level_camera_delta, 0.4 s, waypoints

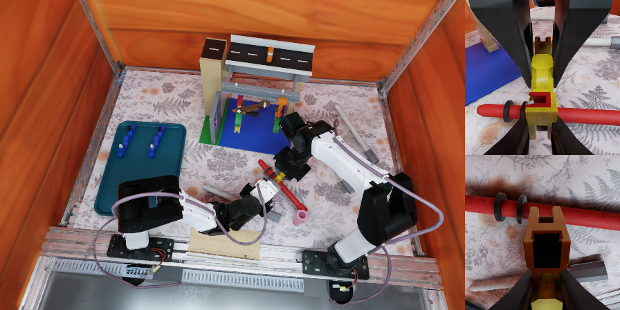R 174 838 371, -21 98 -4, 69 12 -71, 18. L 137 843 336, 66 30 69, 69 12 -71, 18. Camera 940, 1 88 47, 100 -2 0

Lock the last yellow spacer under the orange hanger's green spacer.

R509501511504503495524 L500500500499500498482
